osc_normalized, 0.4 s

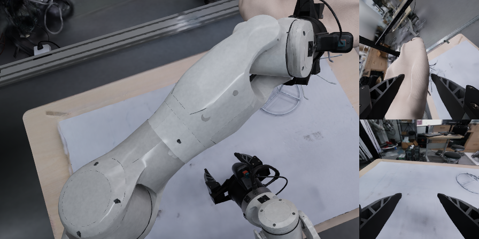R 352 -194 109, 80 13 -59, 15 -99 -1, 82. L 438 -381 456, 30 -65 -70, -77 27 -58, 62. Camera 101 10 1154, 36 -13 -93, -35 -94 0

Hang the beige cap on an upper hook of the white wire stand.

[0.000, 0.000, 0.000, 0.000, 0.000, 0.000, -1.00, -0.172, 0.066, 0.279, 0.015, -0.008, 0.002, -0.79]
